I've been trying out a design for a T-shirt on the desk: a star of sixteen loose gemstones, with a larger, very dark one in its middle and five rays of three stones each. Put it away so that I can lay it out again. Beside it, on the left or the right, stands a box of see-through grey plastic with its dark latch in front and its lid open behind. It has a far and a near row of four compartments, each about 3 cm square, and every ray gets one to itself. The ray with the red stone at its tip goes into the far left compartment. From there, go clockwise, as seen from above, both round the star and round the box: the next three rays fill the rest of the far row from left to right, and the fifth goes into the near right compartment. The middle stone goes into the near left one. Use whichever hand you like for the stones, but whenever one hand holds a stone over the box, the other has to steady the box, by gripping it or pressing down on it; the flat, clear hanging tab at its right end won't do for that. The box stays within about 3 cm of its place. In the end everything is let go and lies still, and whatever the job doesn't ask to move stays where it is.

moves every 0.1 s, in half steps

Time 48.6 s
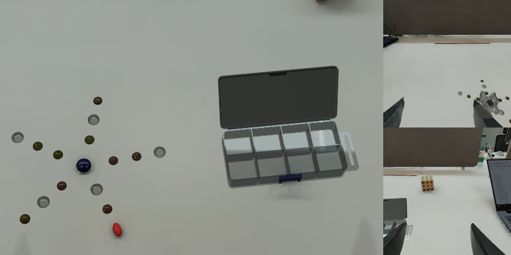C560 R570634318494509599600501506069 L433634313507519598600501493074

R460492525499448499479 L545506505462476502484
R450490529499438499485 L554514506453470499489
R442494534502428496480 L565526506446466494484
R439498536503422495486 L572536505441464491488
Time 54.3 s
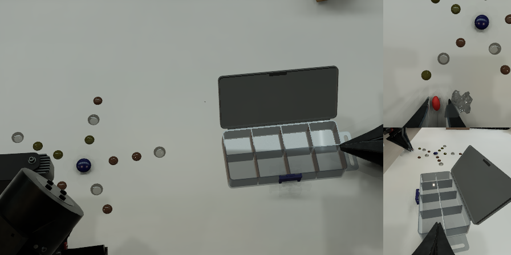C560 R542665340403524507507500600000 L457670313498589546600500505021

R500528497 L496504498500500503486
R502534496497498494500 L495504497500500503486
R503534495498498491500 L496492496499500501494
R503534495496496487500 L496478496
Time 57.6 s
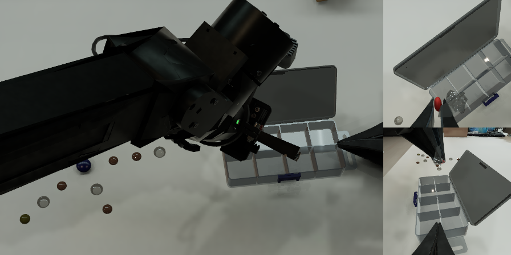C560 R542665341402519508508500600000 L511657343524589539584501447010

R505526490497498484500 L521516505500510500500
R505526493497496484500 L510506502
R503526492495496486500 L506500500
R505526490495496486500 L506500500
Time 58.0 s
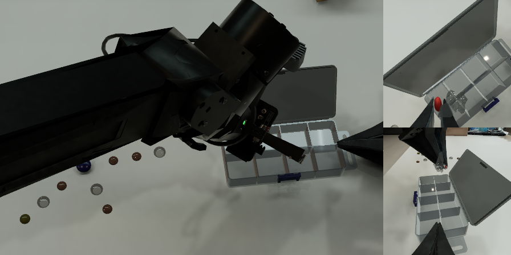C560 R542665341402520508508500600000 L512659343524589538583501444010

R505526493496498487500 L506500500
R505526493496498487500 L506500500
R505526493496498487500
R503526492496498487500
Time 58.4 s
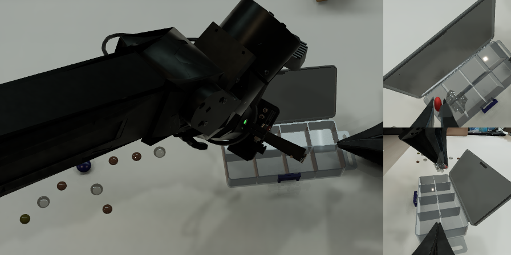C560 R542665341402520508508500600000 L512658344525589538583501444010

R503526492496498487500
R505526493496496487500
R505526493496496487500
R506526492496498487500
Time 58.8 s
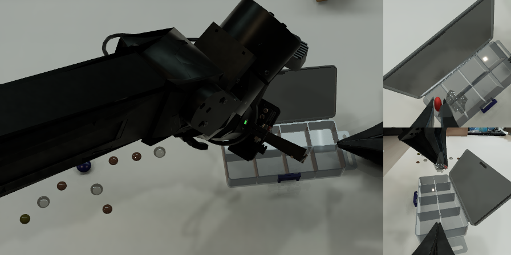C560 R542665341402519508508501600000 L513658344526589538583501444010

R505526490496498487500
R503526492498498486500
R505526493496496487500
R505526493495496486500
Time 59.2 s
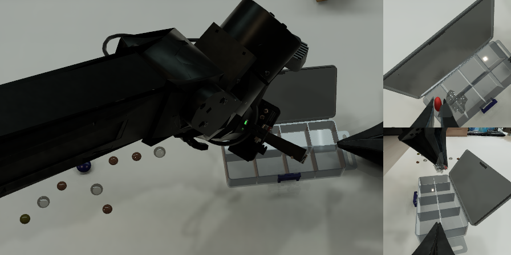C560 R542665341402519508508501600000 L513658343526589538583501444010

R505526490496496487500
R506526492498498486500
R505526493498498486500
R505526493496498487500
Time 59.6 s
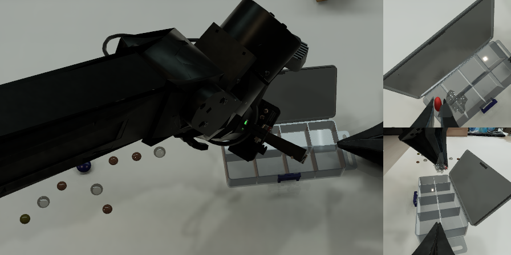C560 R542665341402519508508500600000 L513658343526589538583501444010

R506526492495498486500
R505526490495498486500
R503526492495498486500 L496510496
R505526493495496486500 L492520494
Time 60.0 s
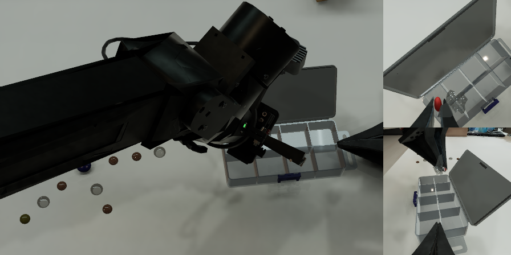C560 R542665341402520508508500600000 L512660343525589538583501444010

R505526493495496486500 L495528497
R505526490496496487500 L500528503
R505526490498498489500 L501520504
R506526492496498487500 L500516503
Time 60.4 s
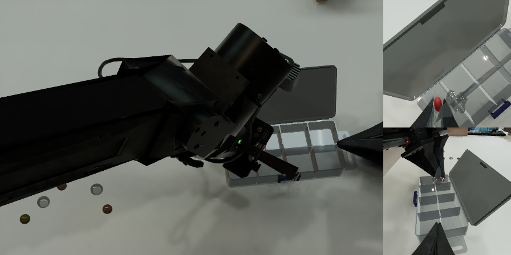C560 R542665341402520508508500600000 L512666342525589538582501443010

R505526493496498487500 L500504503500500500504
R505526493496498487500 L501498504
R506526492496498487500 L496486501
R505526490496498487500 L493474498
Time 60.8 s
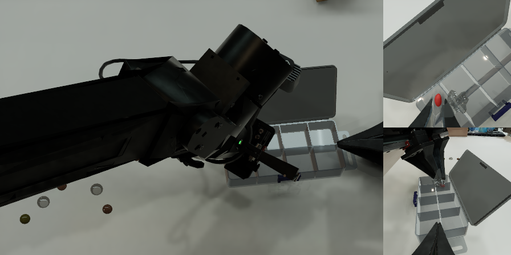C560 R542665341402519508508500600000 L512666342525589537582501443012

R503526492496496487500 L467456484500502500500
R505526493495496486500 L442440471
R506526492495498486500 L403450452501506499508
R506526492498498486500 L376472437500508500508
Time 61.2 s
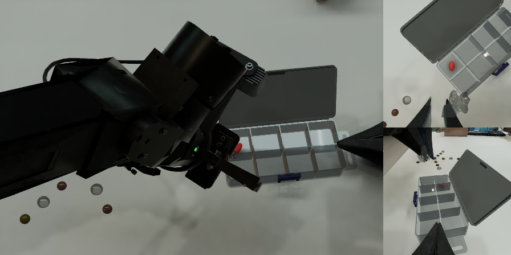C560 R542665341402519508508501600000 L502658336526589537581500441016

R505526490498498486500 L376490437500510500505
R505526493496498487500 L392496446503510497500
R505526493495498486500 L419508457503508497500
R506526492495496486500 L435518467503508497500
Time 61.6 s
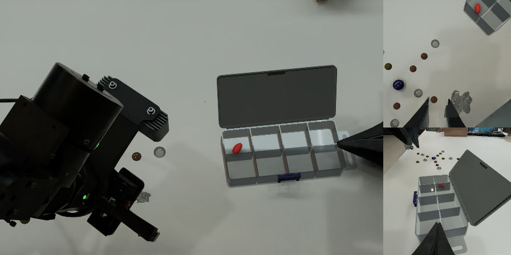C560 R542665341402519508508499600000 L479658324527589535578500438020

R506526492495496486500 L461524481503506497500
R506526492496498487500 L479524492
R505526493496498487500 L496512501
R505526493496498487500
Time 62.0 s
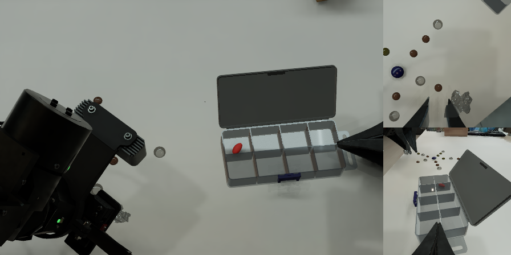C560 R542665341402520508508500600000 L474663321529589535576501435020

R506526492496498487500 L501496504
R505526490496498487500
R505526493496498487500
R505526493495498486500
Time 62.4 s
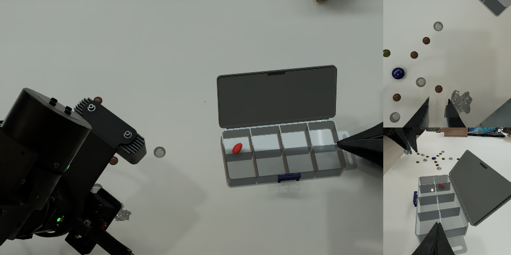C560 R542665341402519508508499600000 L474663321529589535576500435020

R506526492495498486500
R506526492495496486500
R505526490495496486500
R503526492496498487500
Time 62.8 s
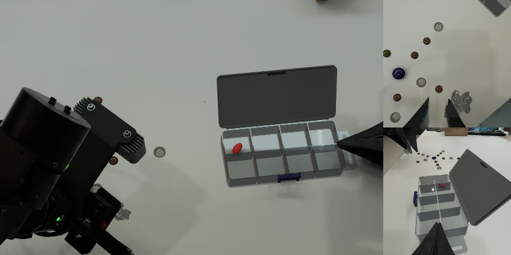C560 R542665341402520508508500600000 L474662322530589535576500436020

R505526493496498487500
R505526493496498487500
R506526492495496486500
R505526493496498487500
